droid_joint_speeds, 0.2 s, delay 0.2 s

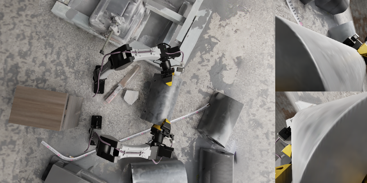R joints -8 115 82 -39 -66 44, 431 -83 156, 25 89 -37, -49 -21 -84, 62. L joints 18 126 97 -48 73 9, 472 161 163, 36 -89 -29, -27 -39 88, 94. Camera 276 -10 1188, -1 10 -100, 100 5 0

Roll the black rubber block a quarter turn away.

[0.00, 0.01, 0.01, 0.00, 0.00, 0.00, 0.45, 0.00, -0.01, 0.00, 0.02, -0.03, 0.02, 0.25]
